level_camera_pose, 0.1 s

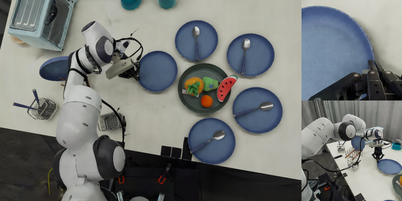R -207 897 232, 38 84 -40, -91 25 -34, 4. Camera 926, -15 98 12, 99 15 0
R448724308538584460409525466004

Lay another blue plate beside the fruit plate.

R448724308538584460409525466023
